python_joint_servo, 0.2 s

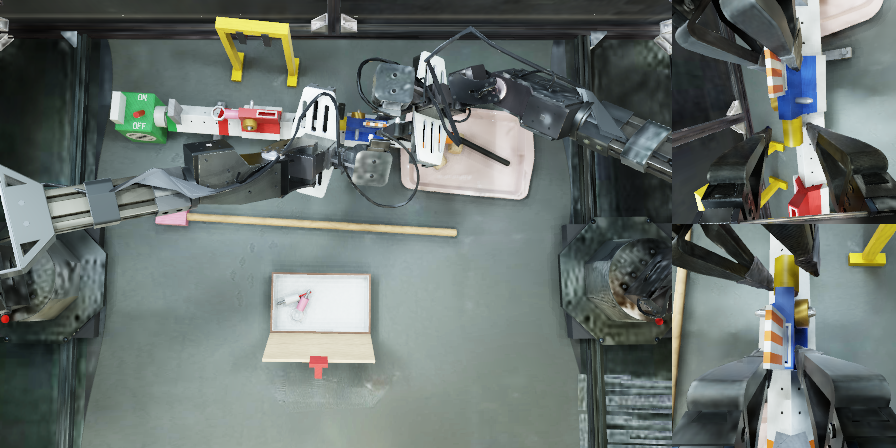R joints -42 6 25 42 34 -66, 230 -73 113, 3 61 -79, 100 -7 -2, 14. L joints 17 19 8 38 38 4, 236 -4 112, 51 -36 -78, -81 10 -57, 35. Camera -1 4 897, 10 -1 -99, 0 -100 1
right.servo_j([-0.727, 0.102, 0.435, 0.730, 0.599, -1.152])
right.gripper.move(0.014)
left.servo_j([0.303, 0.331, 0.139, 0.670, 0.656, 0.065])
left.gripper.move(0.035)

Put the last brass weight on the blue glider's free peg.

right.servo_j([-0.727, 0.102, 0.435, 0.728, 0.600, -1.152])
right.gripper.move(0.000)
left.servo_j([0.288, 0.281, 0.170, 0.665, 0.686, 0.059])
left.gripper.move(0.037)
